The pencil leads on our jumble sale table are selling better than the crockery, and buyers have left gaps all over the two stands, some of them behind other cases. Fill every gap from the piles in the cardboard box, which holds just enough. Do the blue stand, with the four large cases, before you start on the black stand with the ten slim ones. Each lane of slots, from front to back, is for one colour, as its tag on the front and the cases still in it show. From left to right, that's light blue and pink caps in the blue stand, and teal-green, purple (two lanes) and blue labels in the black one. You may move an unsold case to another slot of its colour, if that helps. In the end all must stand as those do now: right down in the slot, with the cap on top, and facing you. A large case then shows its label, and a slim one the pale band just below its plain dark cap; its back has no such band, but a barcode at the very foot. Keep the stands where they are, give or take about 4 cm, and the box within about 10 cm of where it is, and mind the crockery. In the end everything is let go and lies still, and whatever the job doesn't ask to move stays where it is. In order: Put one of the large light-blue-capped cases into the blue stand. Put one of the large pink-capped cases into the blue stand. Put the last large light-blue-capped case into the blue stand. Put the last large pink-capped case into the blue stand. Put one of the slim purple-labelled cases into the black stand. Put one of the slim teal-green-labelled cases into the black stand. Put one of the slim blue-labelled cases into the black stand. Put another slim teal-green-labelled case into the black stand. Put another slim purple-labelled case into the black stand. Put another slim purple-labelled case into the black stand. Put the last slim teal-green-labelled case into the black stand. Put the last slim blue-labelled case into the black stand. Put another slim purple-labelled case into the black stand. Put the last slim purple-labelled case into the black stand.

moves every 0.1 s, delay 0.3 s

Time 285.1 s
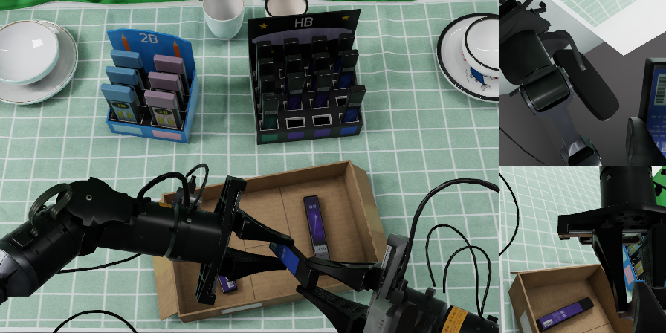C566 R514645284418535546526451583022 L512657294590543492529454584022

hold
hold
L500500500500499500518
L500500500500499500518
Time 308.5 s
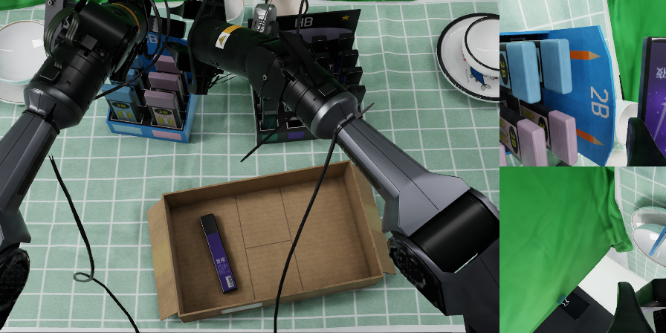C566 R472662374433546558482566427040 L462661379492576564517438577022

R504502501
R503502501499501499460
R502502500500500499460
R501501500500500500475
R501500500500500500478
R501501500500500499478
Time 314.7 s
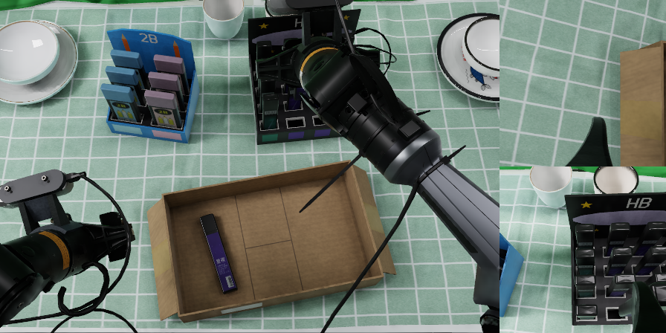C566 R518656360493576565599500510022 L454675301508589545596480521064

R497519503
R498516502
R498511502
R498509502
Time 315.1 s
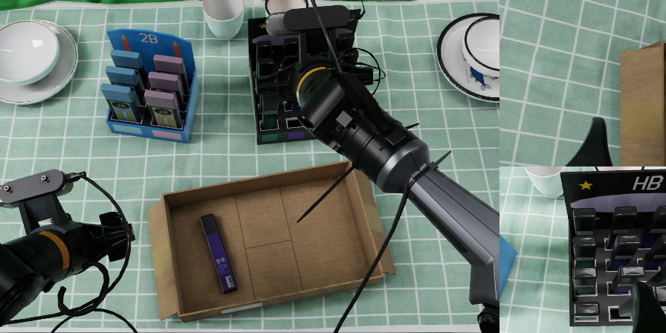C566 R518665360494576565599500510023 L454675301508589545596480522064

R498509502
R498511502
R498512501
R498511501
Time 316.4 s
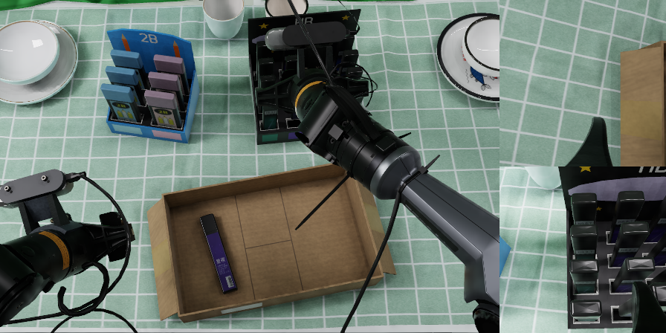C566 R518671361493575565599500510023 L454675301508589545596480521064

hold
R500502499
R499504498
R499506498
R498507498
R498506498
R499507499
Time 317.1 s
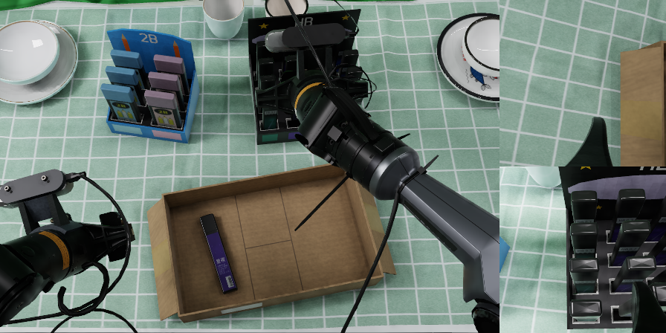C566 R518672360494575565599500510023 L454675301508589545596480521064

R499507499
R499506500
R499507500
R499507500
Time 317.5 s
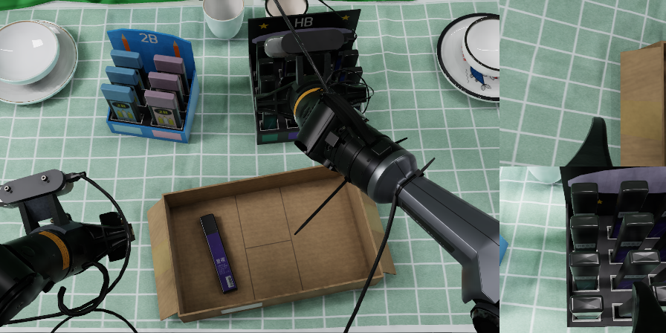C566 R518675360494575566599500510023 L454675301508589545596480521064

R499506500
R499507500
R500508500
R500507500
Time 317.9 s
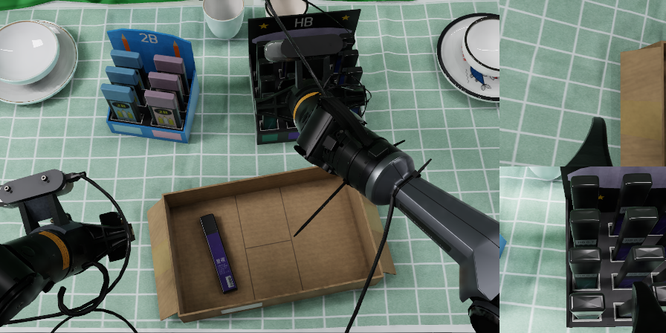C566 R518677360493575566599500510023 L454675301508589545596480521064

R499507500
R500508500
R500506500
R500507500
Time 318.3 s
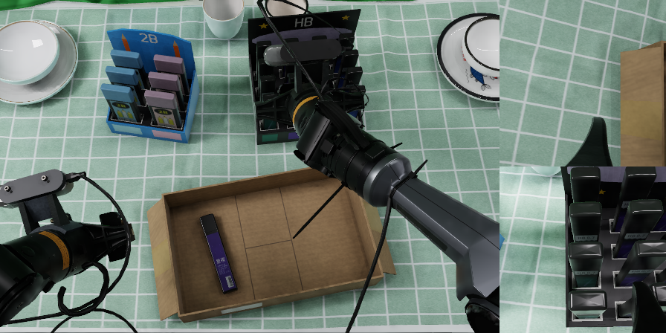C566 R518679360493575566599500510023 L454675301508589545596480521064

R500507500
R500507500
R500507500
R500508500
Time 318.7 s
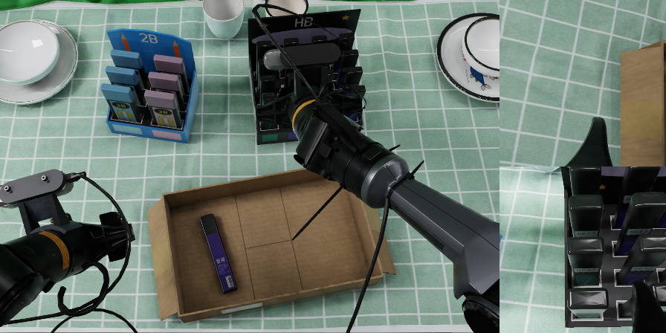C566 R518681360493575566599500510023 L454675301508589545596480521064

R500507500
R500504500
hold
hold
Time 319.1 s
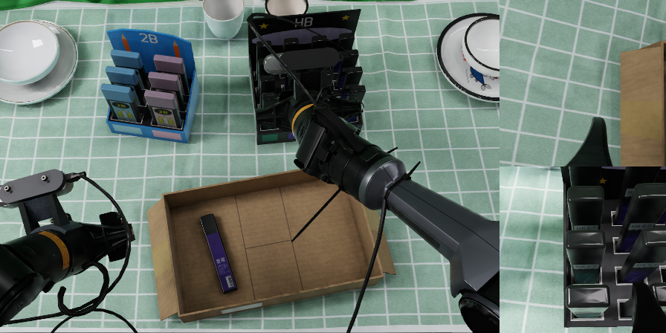C566 R518684360493575566599500510023 L454675301508589545596480521064

hold
R500501500499500501514 L506501502498500500500
R500501499499500501511 L513502504495499500500
R500496498499500500508 L525506508491498500500
R501492496 L535511510488498500500
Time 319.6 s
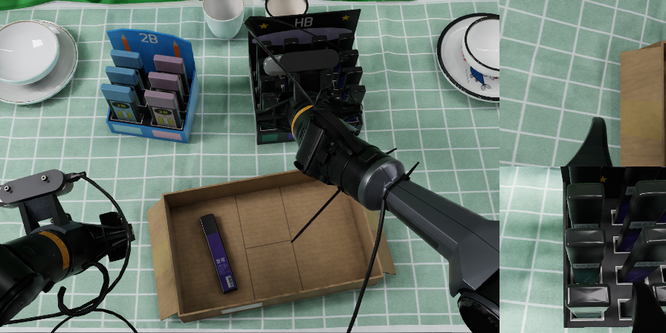C566 R518684360493575566599500510023 L454674301508589545596480521064

R502489495 L537513509487498500500
R508480494500501500507 L538516507487498500500
R513470492500501501507 L539518506487497501500
R516464490 L541520505487497501500
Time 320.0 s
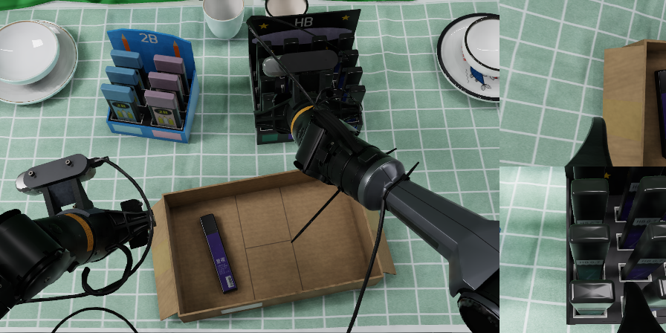C566 R517685360493576565599500511033 L462675304508592538595482524064

R515472492 L530516503490497501500
R524474493499502501521 L528518501491497502500
R533475492498501501521 L528520500490497502500
R539474490498501501511 L531522499490497503500
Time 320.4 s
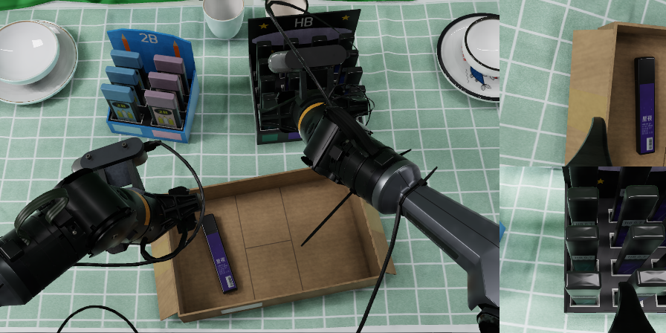C566 R519678357492576564599501512039 L474680307507596526595486528064

R531480491 L524518498492498502500
R526482490498500501505 L516514497494498502500
R523484490498499502505 L510510497496499501500
R522484489 L508509497496499501500
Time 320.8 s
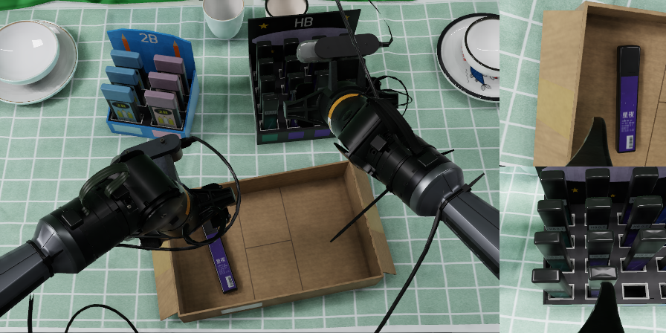C566 R528671355491577564599502511060 L484685308505598517594490532064

R519486490 L507508497497499501500
R516488491500499501500 L507507497497499501500
R514489493 L506507497497499502500
R510491495 L504506497
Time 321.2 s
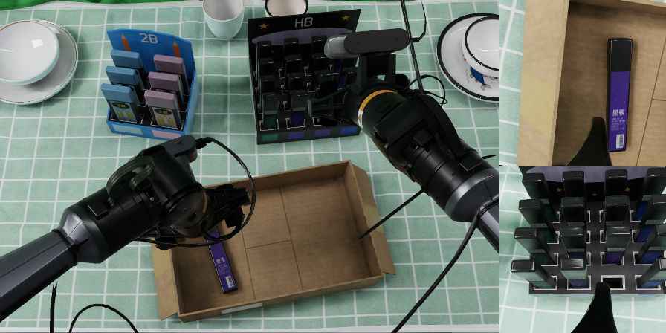C566 R534666353489577562599504513064 L487688308505599514594491533064

R508491495 L502505497
R508492494 L501504497
R510491493500500502500 L501504497
R510491493 L501503497
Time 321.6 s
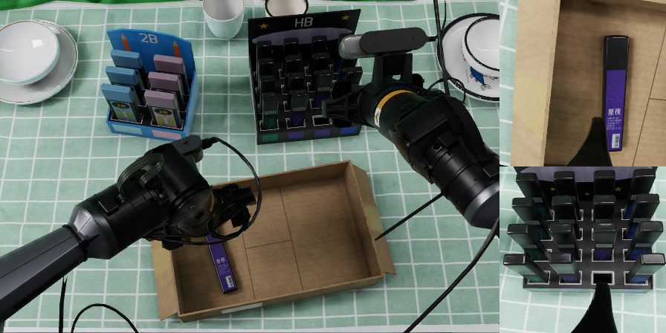C566 R538664352488577562599504514064 L488688308504599513594492534064

R508492494 L501502498
R505493496
R504495497
R504496497
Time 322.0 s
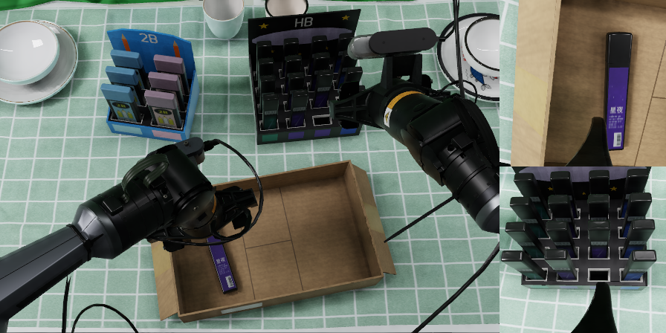C566 R539663351487577562599505514064 L489689308503599511594493534064

R504496497
R503495497
R503496498
R502498499
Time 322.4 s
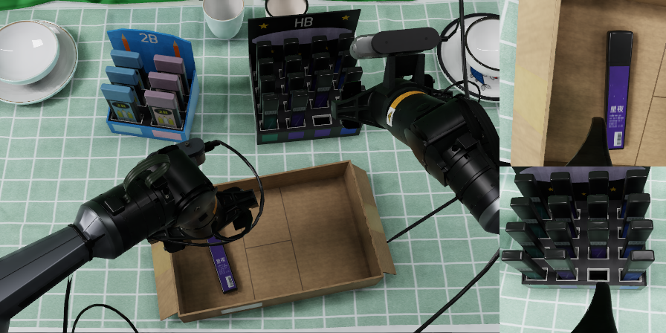C566 R540663350486577562599506514064 L489689307503599511594494534064

hold
hold
hold
L501506498499500500493
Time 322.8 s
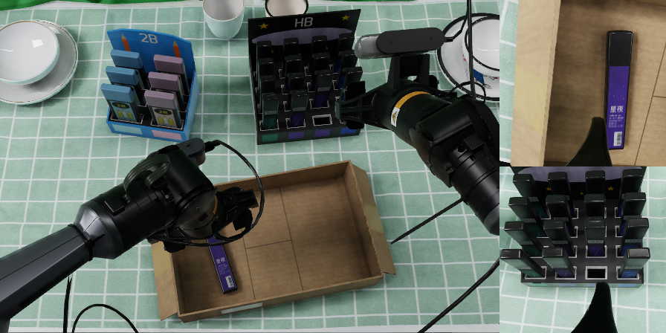C566 R541662350486577562599506514064 L489689307503599511594493534064

L502511495498500501493
L504524489496500503482
L505535484494500506485
L504532486495500505493
L504534488496500504495
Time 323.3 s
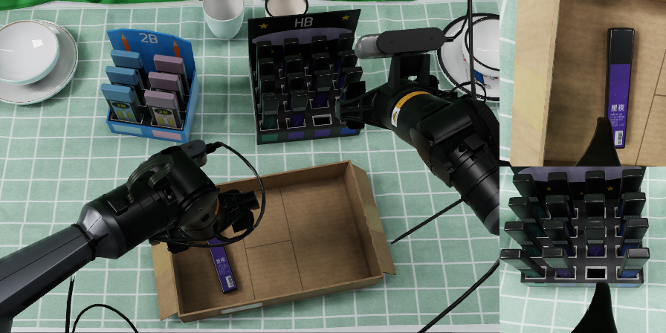C566 R541662350486577562599506514064 L489691306502600510594495534054

L503537489496500503495
L502536492
L501532496
L500522499
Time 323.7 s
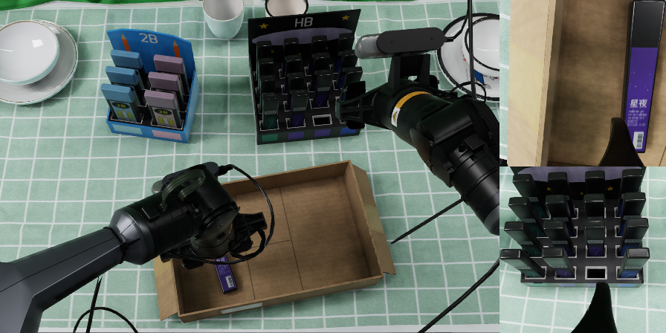C566 R541662350486577562599506514064 L490701302495600503594503534041

L500516500
L500510500
L500506500
L499504500
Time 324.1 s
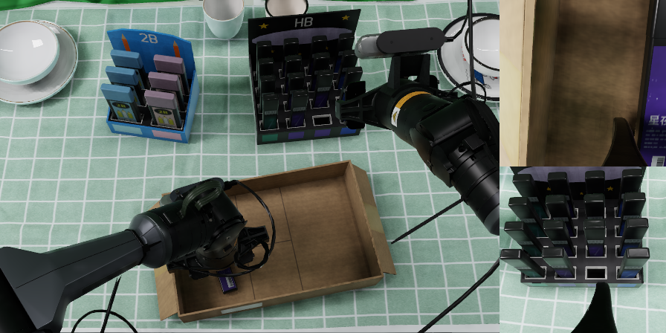C566 R541662350486577562599506514064 L491710300494600501594505534039

L499503499
L499503499
L499503499
L499502500
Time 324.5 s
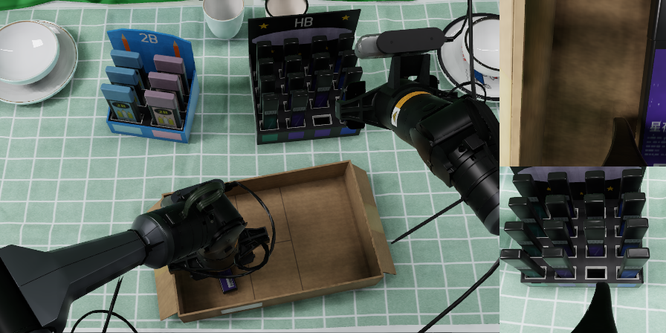C566 R541662350486577562599506514064 L491712300494600501594505534039

hold
L500501500500500500460
L500500500500500500460
L500500500500500500476
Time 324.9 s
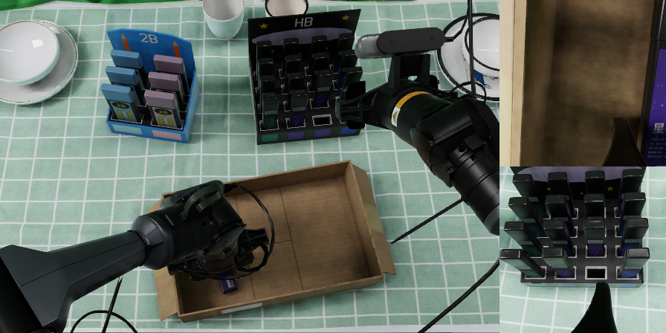C566 R541662350486577562599506514064 L491712300494600501594505534039

L500500500500500500479
L499500500500500500479
L499500500500500500479
L500494500
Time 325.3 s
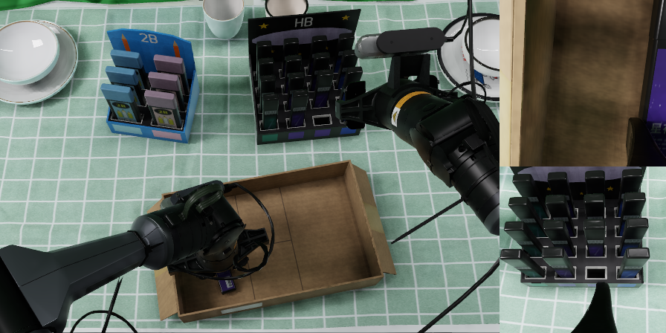C566 R541662350486577562599506514064 L491712300495600501594505534022

L499487500
L500473500501500499490
L501459501502500497490
L502456502503500497490
L497454500503505495490
L493454498504509493490
L490454498504512492490
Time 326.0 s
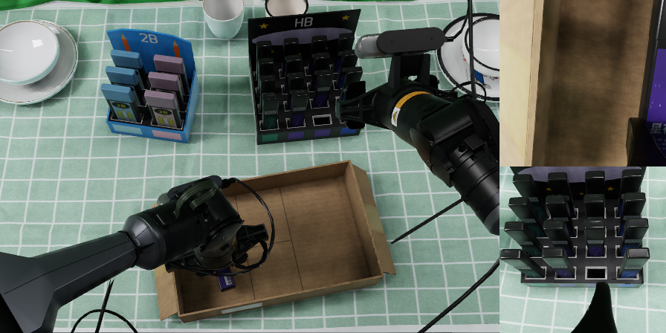C566 R541662350486577562599506514064 L491706300496600503594503534022

L486456496505515491490
L482458494506518490490
R499500495499498500500 L479463492508521490490
R499501490498496499500 L479467491508522491490
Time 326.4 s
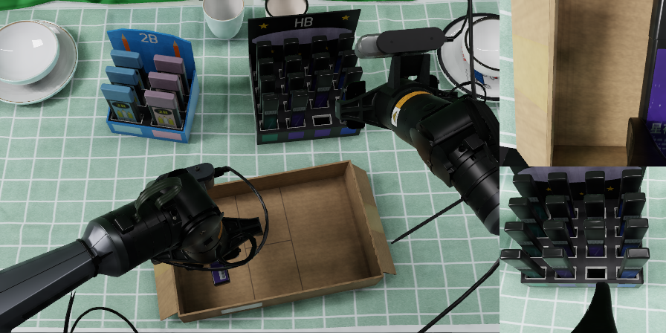C566 R541662350486577562599506514064 L489692299504600507596495526022

R498502478496490498500 L481472489509523492490
R498506467494485497500 L483475488510523492490
R496509458494481497500 L486479488510522492490
R492509454494478498500 L489481488510522492490
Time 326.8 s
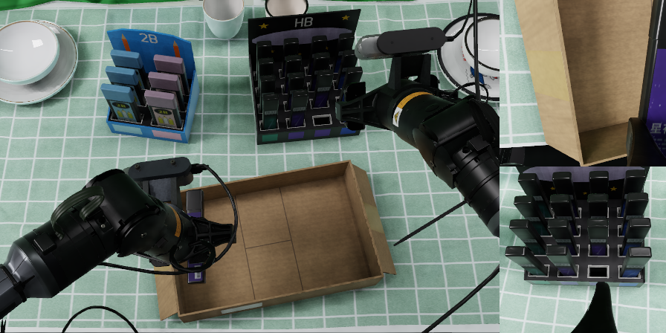C566 R540661348485577562598506517064 L483681297517598512598483504022

R493508466496484499500 L494486492508516494490
R491506466497483500500 L496486493509516494490
R490505463498481500500 L497486492510517494490
R493505470498485500500 L499488494509514495490
